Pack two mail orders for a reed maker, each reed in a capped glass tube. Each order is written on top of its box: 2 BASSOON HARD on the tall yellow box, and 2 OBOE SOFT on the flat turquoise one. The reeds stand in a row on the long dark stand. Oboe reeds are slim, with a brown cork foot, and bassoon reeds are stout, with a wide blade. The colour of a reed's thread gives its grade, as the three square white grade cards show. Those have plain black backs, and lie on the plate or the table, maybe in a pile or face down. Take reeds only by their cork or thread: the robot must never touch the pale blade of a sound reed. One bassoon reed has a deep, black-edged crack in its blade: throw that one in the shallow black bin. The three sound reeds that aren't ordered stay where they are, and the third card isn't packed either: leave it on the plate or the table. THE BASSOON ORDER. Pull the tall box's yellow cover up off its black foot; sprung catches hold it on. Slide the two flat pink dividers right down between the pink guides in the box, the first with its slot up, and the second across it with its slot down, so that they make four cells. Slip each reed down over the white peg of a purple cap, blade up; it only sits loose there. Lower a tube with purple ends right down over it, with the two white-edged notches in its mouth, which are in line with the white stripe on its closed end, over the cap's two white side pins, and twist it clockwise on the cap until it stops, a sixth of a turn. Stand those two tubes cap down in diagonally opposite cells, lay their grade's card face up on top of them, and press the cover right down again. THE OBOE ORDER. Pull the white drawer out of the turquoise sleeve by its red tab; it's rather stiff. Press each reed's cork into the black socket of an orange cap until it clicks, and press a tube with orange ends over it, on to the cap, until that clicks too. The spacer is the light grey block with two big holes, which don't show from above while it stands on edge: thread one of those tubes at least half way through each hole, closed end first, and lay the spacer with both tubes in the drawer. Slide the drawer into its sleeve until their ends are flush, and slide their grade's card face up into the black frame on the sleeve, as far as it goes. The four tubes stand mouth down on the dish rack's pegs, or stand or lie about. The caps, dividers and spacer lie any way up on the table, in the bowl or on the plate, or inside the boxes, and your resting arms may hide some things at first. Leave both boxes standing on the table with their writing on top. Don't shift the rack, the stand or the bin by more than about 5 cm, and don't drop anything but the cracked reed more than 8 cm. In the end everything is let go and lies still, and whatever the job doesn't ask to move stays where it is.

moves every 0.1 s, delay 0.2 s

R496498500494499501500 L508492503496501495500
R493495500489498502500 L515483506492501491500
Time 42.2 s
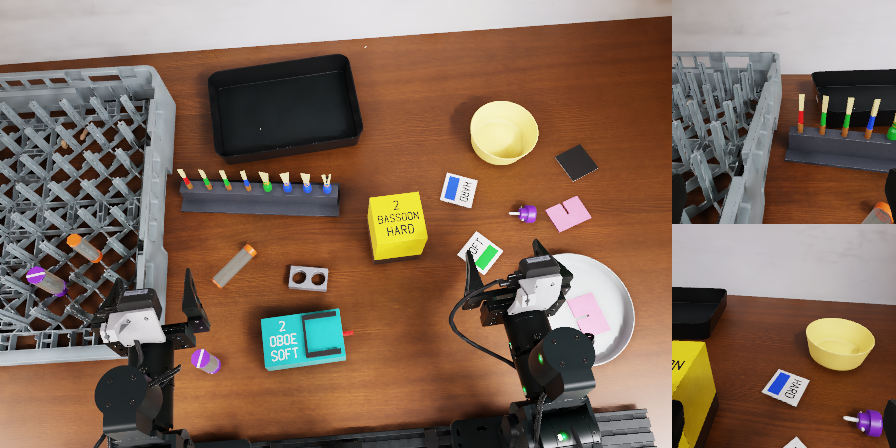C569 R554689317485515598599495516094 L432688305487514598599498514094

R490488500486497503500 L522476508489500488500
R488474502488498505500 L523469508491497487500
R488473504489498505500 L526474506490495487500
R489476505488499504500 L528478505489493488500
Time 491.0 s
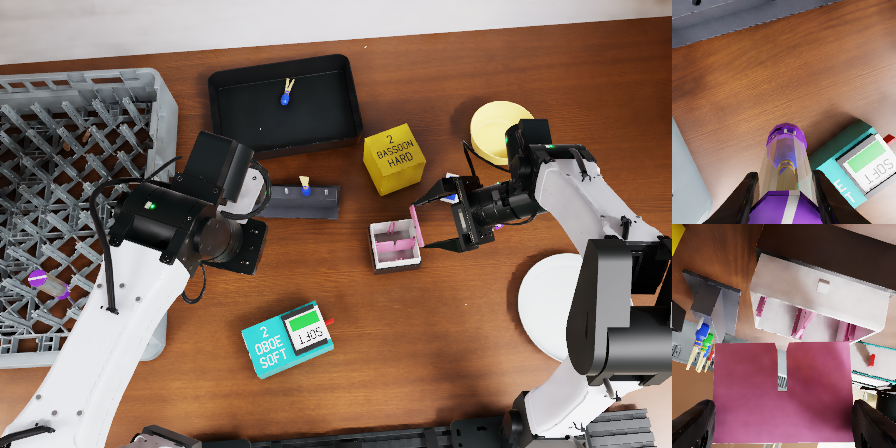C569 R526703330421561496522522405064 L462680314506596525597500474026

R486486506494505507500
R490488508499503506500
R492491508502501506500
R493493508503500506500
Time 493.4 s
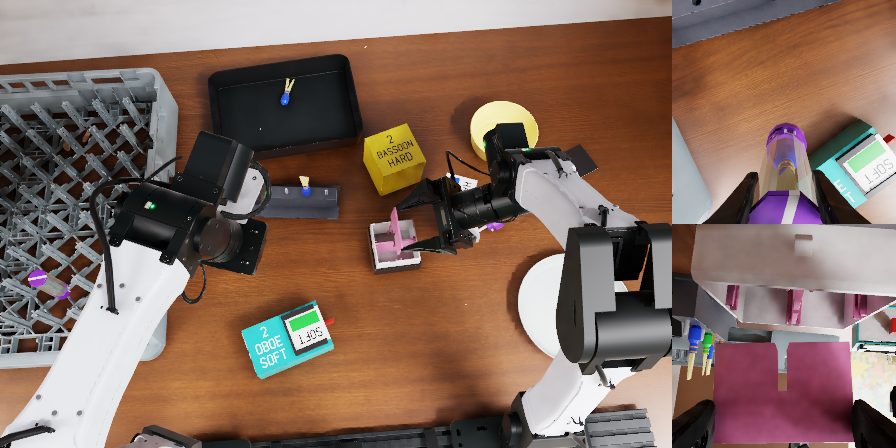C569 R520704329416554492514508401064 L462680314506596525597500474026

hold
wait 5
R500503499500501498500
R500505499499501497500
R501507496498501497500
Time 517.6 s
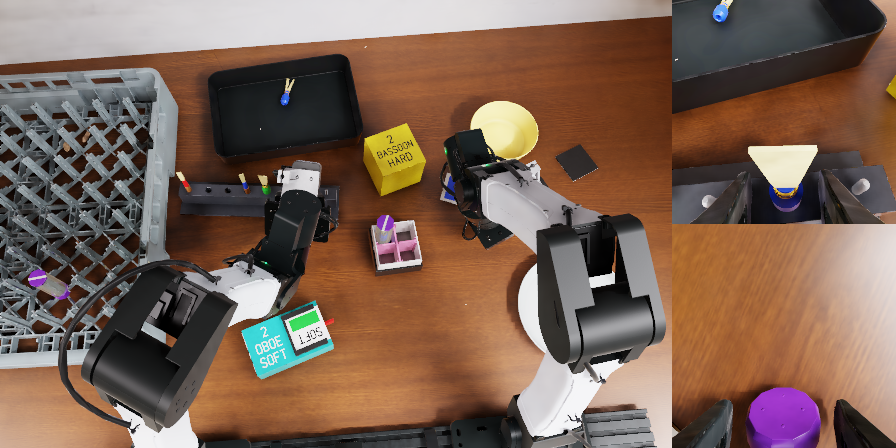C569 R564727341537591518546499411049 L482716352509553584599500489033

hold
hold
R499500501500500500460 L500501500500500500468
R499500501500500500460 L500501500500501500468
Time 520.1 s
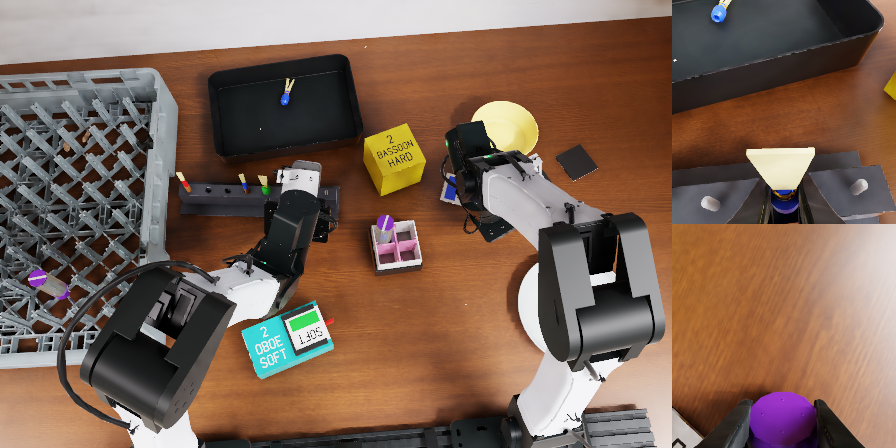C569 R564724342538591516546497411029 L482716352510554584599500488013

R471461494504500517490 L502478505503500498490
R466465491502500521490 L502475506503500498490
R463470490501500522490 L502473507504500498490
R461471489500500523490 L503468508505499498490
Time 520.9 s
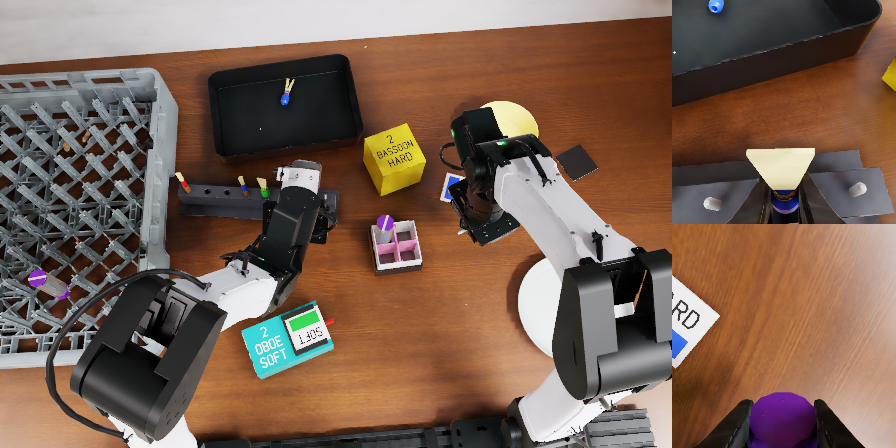C569 R549712333507600506544502410029 L482714351510558581599501487013

R454461491500501525490 L503439502509504491490
R456462491499501524490 L505435497510506489490
R459463491499501523490 L507436494510508487490
R465466492500501519490 L507446493508508489490
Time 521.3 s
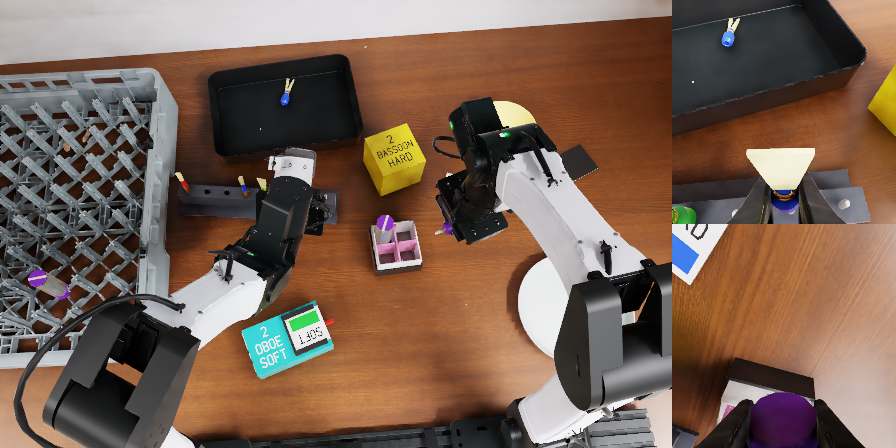C569 R538705330486599500541506409029 L481701351514552584599496485013

R466465492500501519490 L506452488506509489490
R466464491500500519490 L506454484506510489490
R469465492500500518490 L506455484507510489490
R469464491500500518490 L506454480507511489490
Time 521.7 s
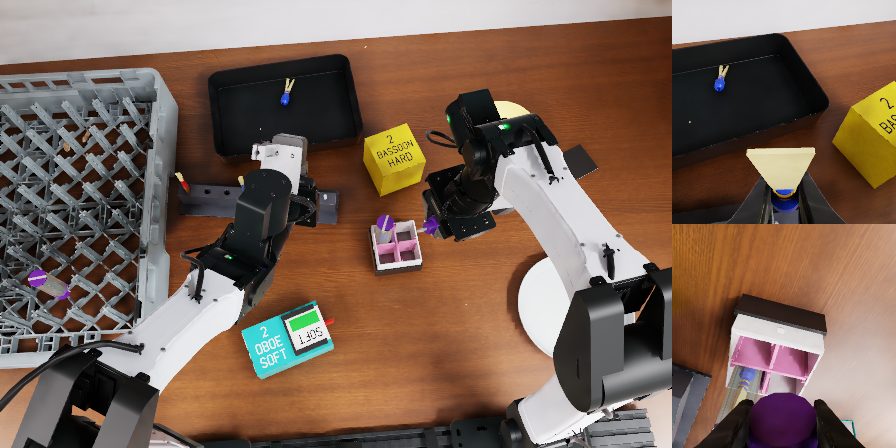C569 R530699328472596495539507408029 L481687349525544586597488478013

R468463490499500518490 L506456475507512489490
R469463490499500518490 L505457475506511490490
R470463490499500518490 L506456472507512490490
R471464489498500518490 L505457470508513490490
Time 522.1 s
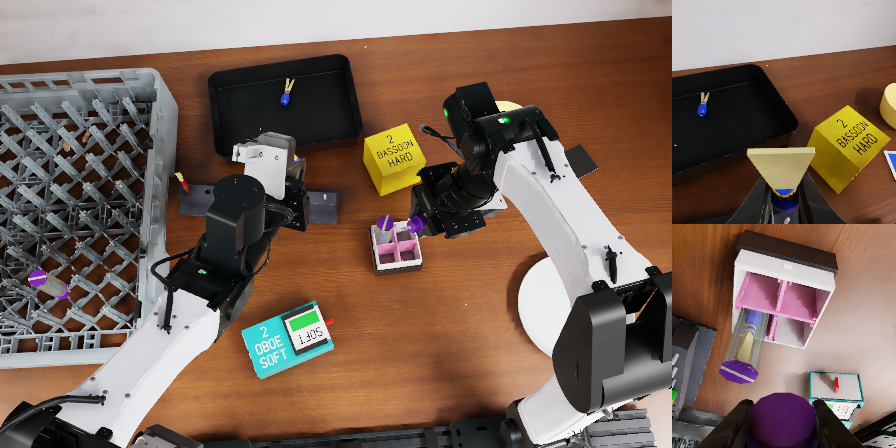C569 R523693326459591491537508407029 L482674344537535586593481467013

R471464489497499518490 L505459468508513490490
R471464489497499518490 L506461465508514490490
R471465489496499518490 L507463462507514491490
R471467488495499517490 L506464460507515491490
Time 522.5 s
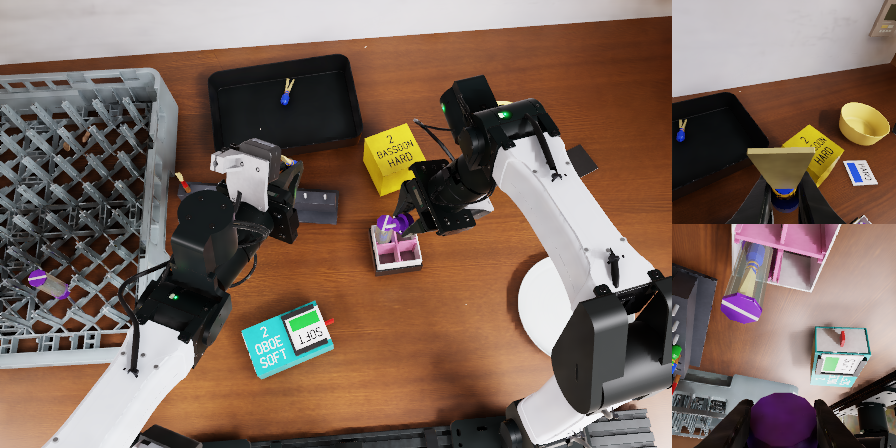C569 R517686324447584487535508407029 L482662336549523584587477456013

R471467487494499518490 L506465458508515491490
R471468487493499518490 L506469457508516492490
R474471488493499517490 L507477461506514494490
R474471487492499518490 L508488469504512495490
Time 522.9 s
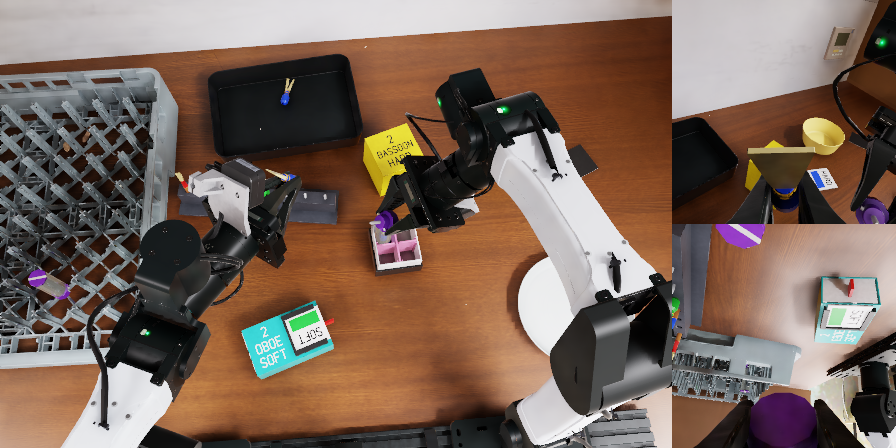C569 R510679322436575483534508406029 L483652324561511578578476442013

R475471487491498518490 L507497476501510496490
R477473487492498516490 L506500483500507497490
R481476489493498514490 L506501489500505498490
R484479489495499512490 L506501494500503498490
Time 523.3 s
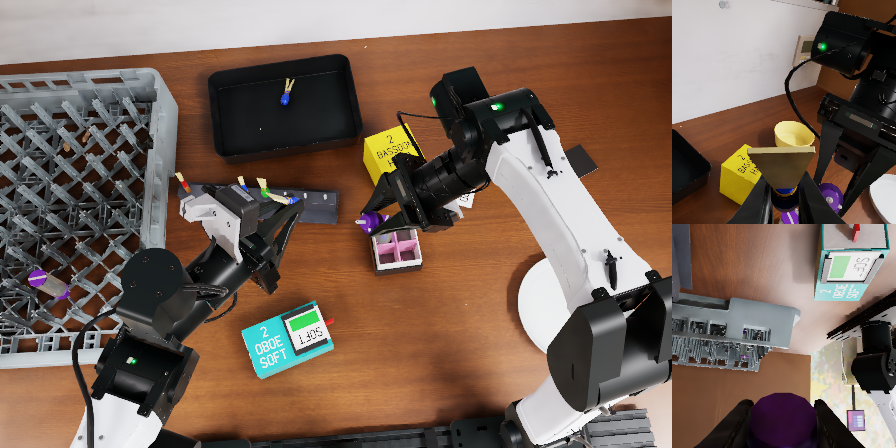C569 R505674320427564476534504406029 L484651317568508573572476435013

R486481491496499511490 L506503496
R488482491496499510490 L507504497
R489484491496499509490 L507506498
R489485492497499509490 L507506498498501499490
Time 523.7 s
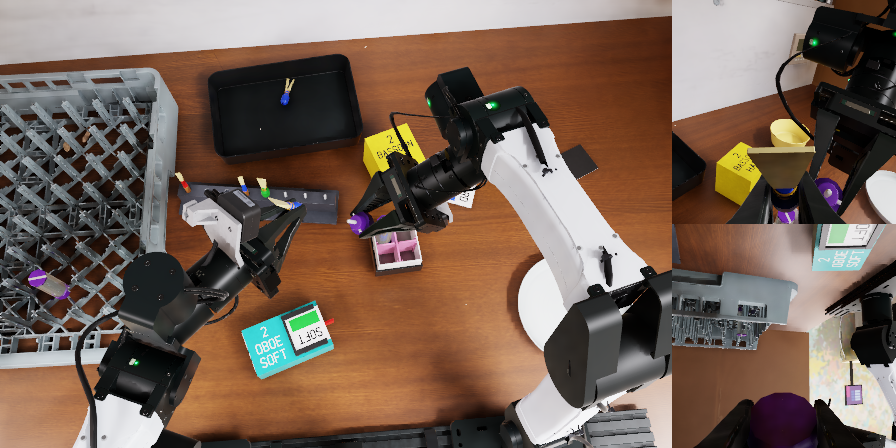C569 R502672318423558473534502406029 L485653318569507572571476434013

R489485491496498509490 L506505499
R490487491497498508490 L505503499
R492488492498499507490 L504501498
R493488493499499506490 L503499497
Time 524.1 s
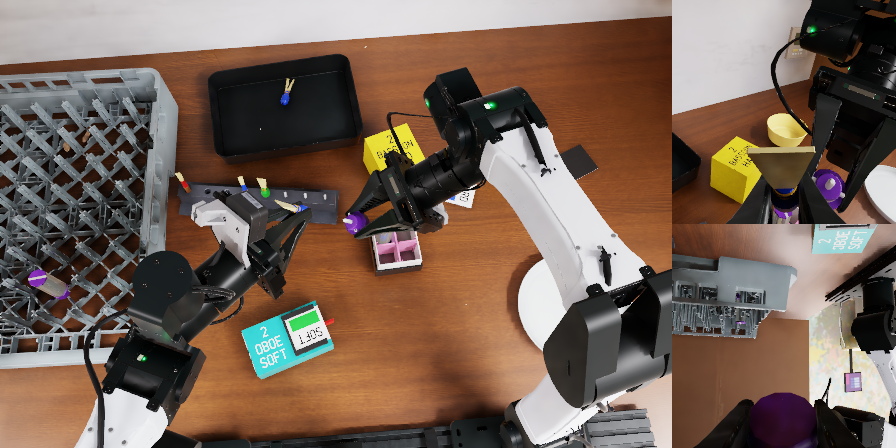C569 R501670317420554471534500406029 L486656318570509571570476433013

R494489493499499505490 L502497497
R495490493499499504490 L502496498
R495490493499499504490 L502496498
R496491495500499504490 L502496498
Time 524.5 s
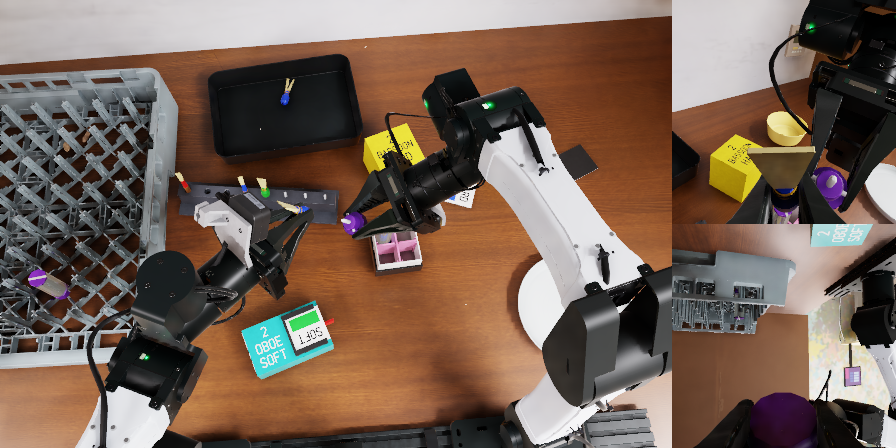C569 R500669317420552471534500406029 L486656318570509571570476433013

R498493496 L501496498
R499494497 L500496498
R500496497 L500496498
R500497497 L500497499
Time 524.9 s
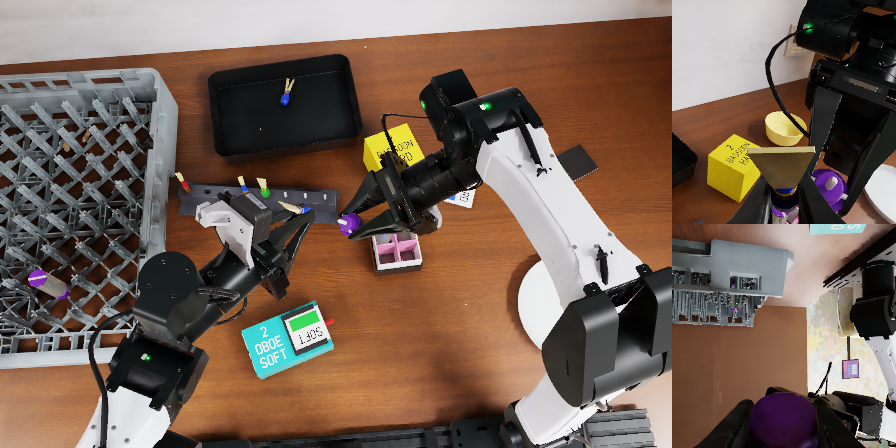C569 R499668316418549470535500406029 L487656318570509571570474434013

R501498498 L500498499
R501499498
hold
R501502500
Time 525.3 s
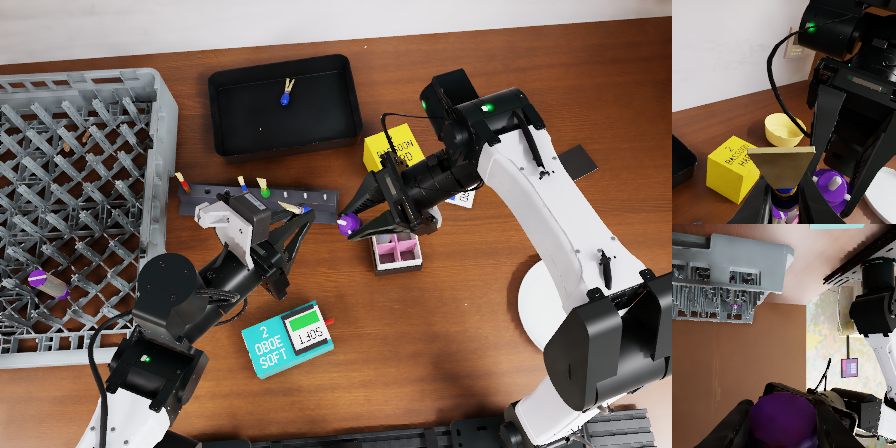C569 R499667316418549470535502406029 L487656317570508571570474434013

R501502500
R501502500
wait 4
R495503503
R491505505500500499490
R488506505
R491506504
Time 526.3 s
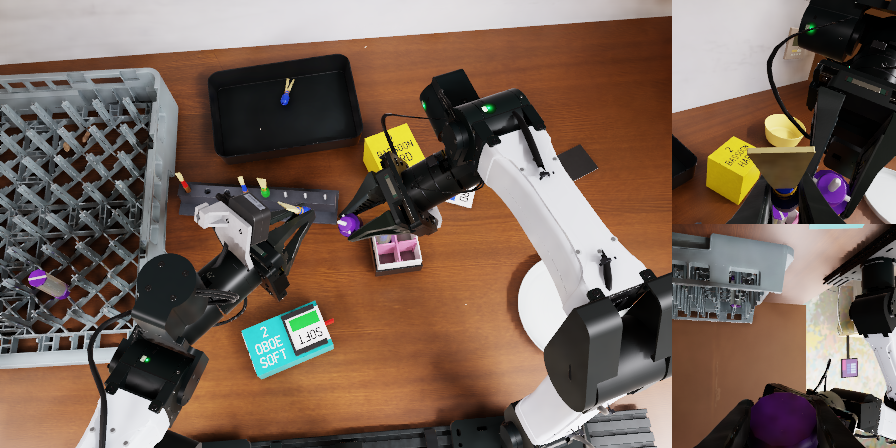C569 R498667316418549470535502406029 L487656317570508571570474434013

R492507505498501497490
R492509507498501497490
R491510508498501497490
R490511509498501496490
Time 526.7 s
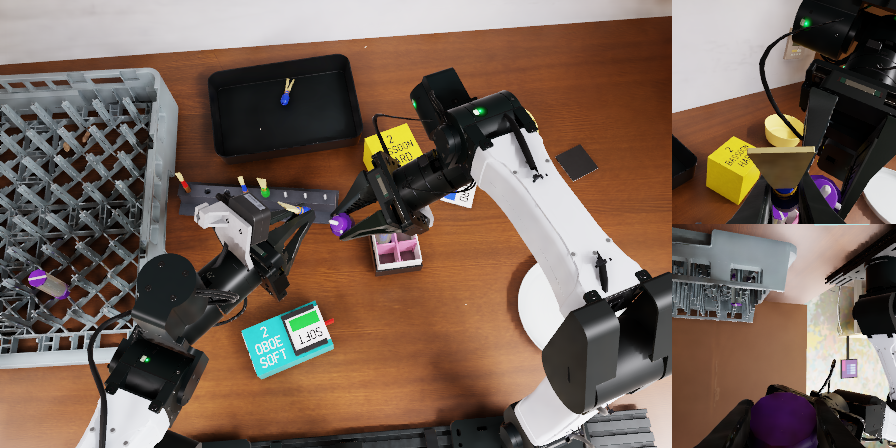C569 R495667316418549470535503406029 L487656317570508571570474434013

R490512509498501496490
R492510509498501497490
R495508508498501497490
R496507508
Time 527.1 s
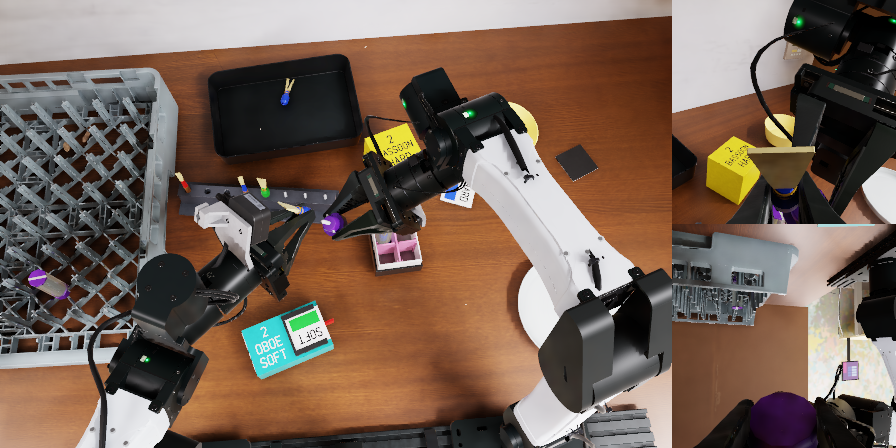C569 R493668316419550470535501406029 L487656317570508571570474434013

R496506508
R496506508
R496505508
R497504506
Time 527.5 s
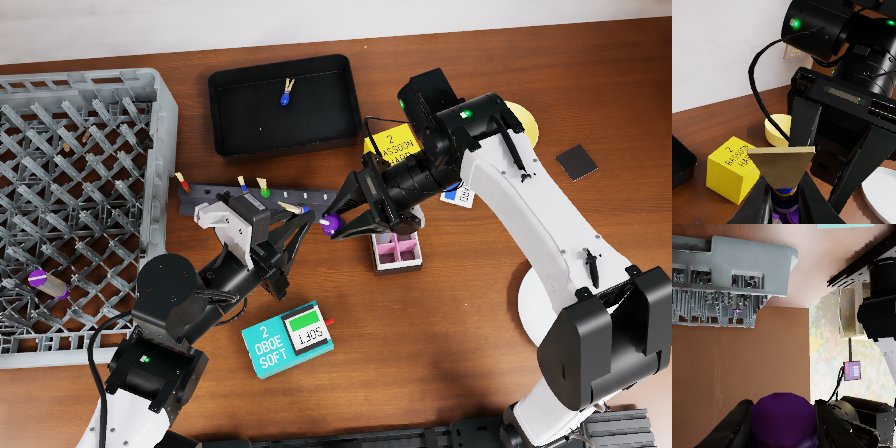C569 R493669317419550470535499406029 L487656317570508571570474434013

R498501504
R499499502
hold
hold
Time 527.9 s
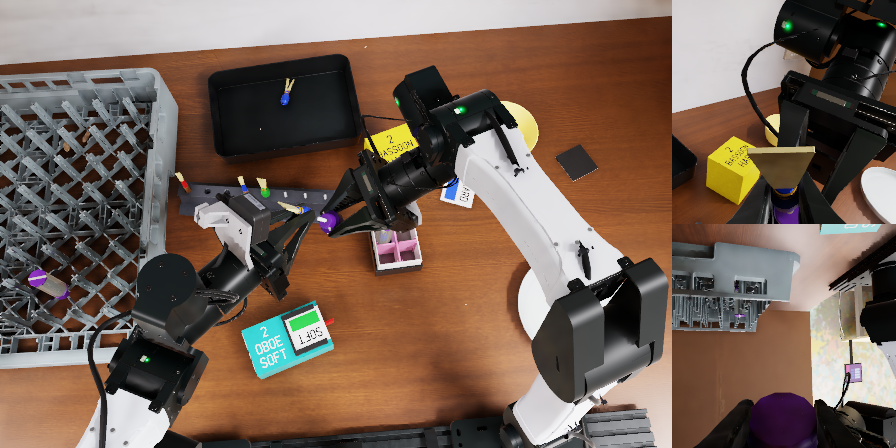C569 R492670318420551470534499406029 L487656317570508571570474434013

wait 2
L501501500
L502502500
L502504499
L502505500
L501506501
